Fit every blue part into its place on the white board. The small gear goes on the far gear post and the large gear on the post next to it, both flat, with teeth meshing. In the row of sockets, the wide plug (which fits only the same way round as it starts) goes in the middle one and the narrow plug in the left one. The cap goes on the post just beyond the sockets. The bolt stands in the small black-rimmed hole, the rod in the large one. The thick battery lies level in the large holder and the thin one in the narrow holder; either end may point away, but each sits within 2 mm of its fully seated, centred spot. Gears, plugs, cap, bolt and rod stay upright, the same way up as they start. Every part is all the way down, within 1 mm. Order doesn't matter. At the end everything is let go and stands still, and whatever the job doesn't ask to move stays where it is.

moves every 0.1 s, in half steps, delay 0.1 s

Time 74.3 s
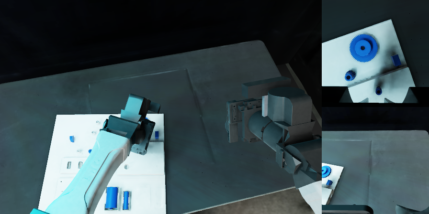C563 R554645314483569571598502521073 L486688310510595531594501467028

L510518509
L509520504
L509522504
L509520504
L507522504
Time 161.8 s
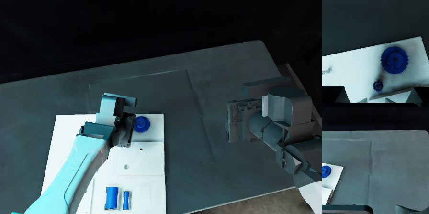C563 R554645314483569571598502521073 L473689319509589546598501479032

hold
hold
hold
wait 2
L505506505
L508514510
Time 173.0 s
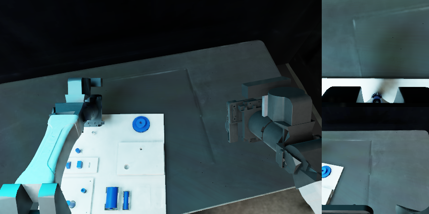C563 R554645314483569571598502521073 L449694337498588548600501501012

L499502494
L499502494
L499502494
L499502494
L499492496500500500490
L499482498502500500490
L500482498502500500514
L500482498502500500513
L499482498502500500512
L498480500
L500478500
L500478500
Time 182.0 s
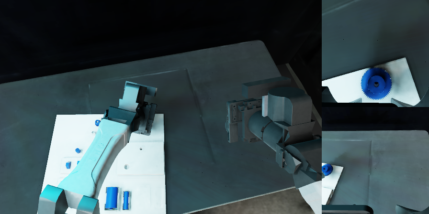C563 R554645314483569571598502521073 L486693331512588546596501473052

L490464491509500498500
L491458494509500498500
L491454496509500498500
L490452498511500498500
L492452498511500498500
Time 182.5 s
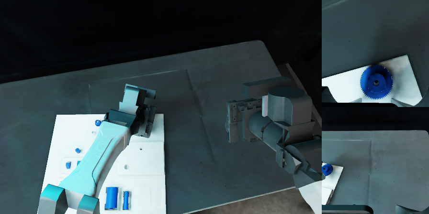C563 R554645314483569571598502521073 L486695330512588546596501473052

L490452498509500498500
L492456500509500498500
L494470501506500499500
L497488497
L497504497
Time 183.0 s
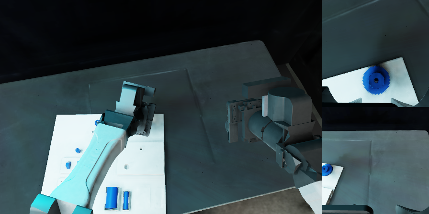C563 R554645314483569571598502521073 L486688330513585551596501473052

L497508497
L498506500
L498504501
L498504500
L498504500
L498504501
L500504502
L500504502
L500504502
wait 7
L501502506502500499500
L501502513504500499500
L500504518507498497500
L499504514
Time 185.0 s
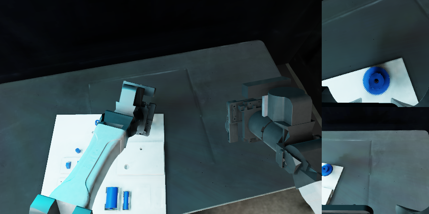C563 R554645314483569571598502521073 L486688330513585551596502472052

L498508508
L498510501
L498510501
L498508501
L498508501
L498508501
L498506500
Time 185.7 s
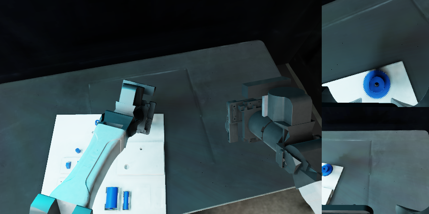C563 R554645314483569571598502521073 L486688332514584553596502473052

L498504500
hold
hold
L504506509
L508510518
L511512525
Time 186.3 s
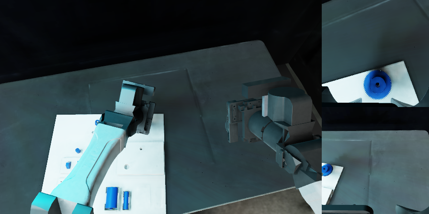C563 R554645314483569571598502521073 L486690332513584553596502473052

L512504527
L512494526
L513490524
L512494519
L509500514
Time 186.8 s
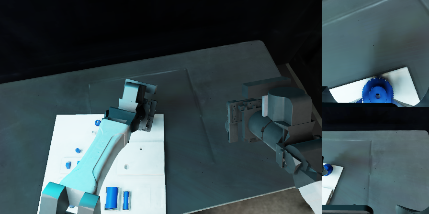C563 R554645314483569571598502521073 L487694336513584552596501473052

L510504511
L510500511
L508500510
L508500508
L509500506
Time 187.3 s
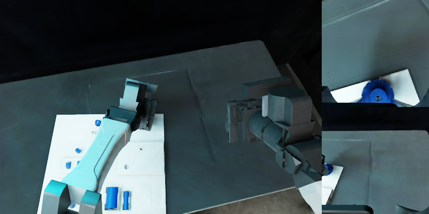C563 R554645314483569571598502521073 L487694337513584553596501473052

L509500506
L507500506
L507500504
L506500501
L504500501
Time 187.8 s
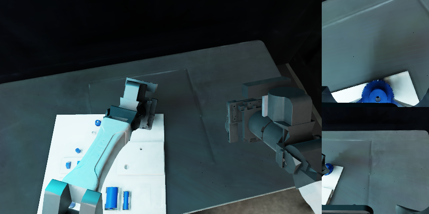C563 R554645314483569571598502521073 L487694338514584553596501473052

hold
hold
hold
L500500498500500502460
L500500498500500502460
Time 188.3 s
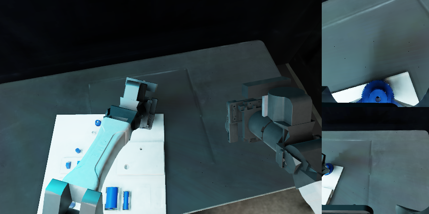C563 R554645314483569571598502521073 L487694338514584553596501474045

L500500498500500500463
L500500498498502500472
L500500498498502500472
L500500498500502500472
hold
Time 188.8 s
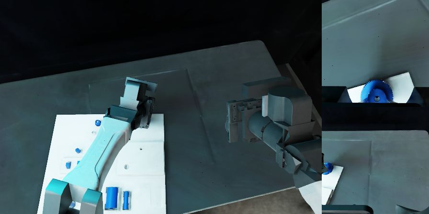C563 R554645314483569571598502521073 L487694338513584553597502474029

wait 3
L502484500502500499490
L501466502507500497490
L490428500507498497490
L478392497507496497490
L455386491509490498490
L436384501520486494490
L414392498522480495490
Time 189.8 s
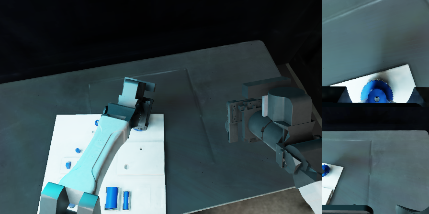C563 R554645314483569571598502521073 L484690335511586550597502475029

L432422492515484497490
L434450484509484498490
L431468478506484499490
L418468472506482499490
L430456483511484498490
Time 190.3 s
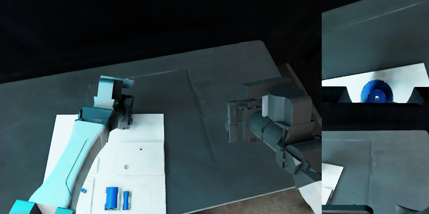C563 R554645314483569571598502521073 L470684332507584553599502485029

L428452485513482499490
L428454483513482499490
L421460477511482498490
L436462483510484500490
L448472486510488500490
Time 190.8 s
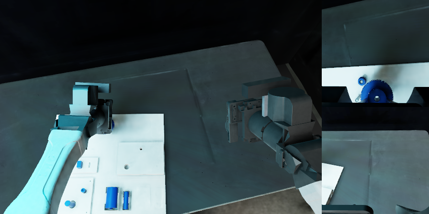C563 R554645314483569571598502521073 L455684328501584554600502496029

L462480489510492500490
L464484487510492500490
L463484489508492500490
L471474491510494500490
L481472495510498500490
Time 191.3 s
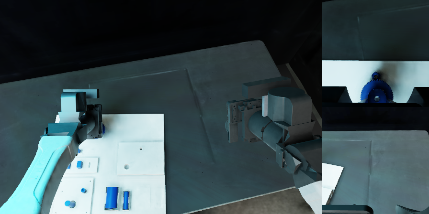C563 R554645314483569571598502521073 L448688326498584554600502501029

L486472497510498500490
L488476499510500500490
L488478499510500500490
L488480499508500500490
L488484497508500500490
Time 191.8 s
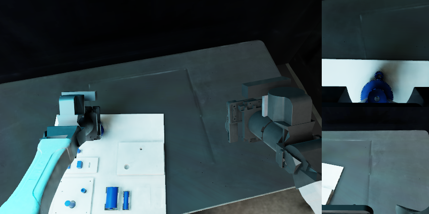C563 R554645314483569571598502521073 L447689326497583556600502502029

L488482497508500500490
L488482497506500501490
L489482493
L489482493
L489482493
L489482493
L491482496
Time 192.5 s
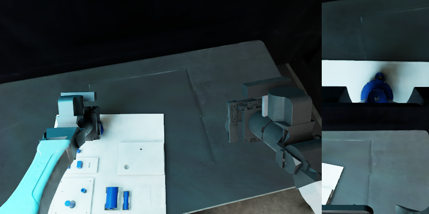C563 R554645314483569571598502521073 L447689326498582557600501502029

L492482498
L498484501
L501486502
L501492502
hold
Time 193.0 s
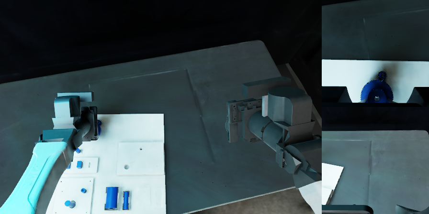C563 R554645314483569571598502521073 L446687325497581558600502502029

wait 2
L504502501
L504504501
L506506499
L506508499498502500490
L506510499
L506512499
L506514499
L506516499496500499490
L507518497
L507520497
L507524497494500499490
L505528497492500498490
L505532497492500498490
L507536497492502498490
L507542497490500500490
L505546497490500500490
L505550497490500500490
L505550497490500500490
L505546497490500500490
L505544497490500500490
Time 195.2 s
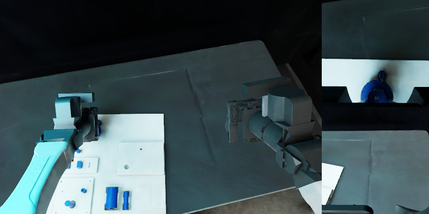C563 R554645314483569571598502521073 L446689325497582557600502502029

L504540499492500500490
L506538499492500498490
L506538499492500498490
L506538499492500500490
L504532499494500501490
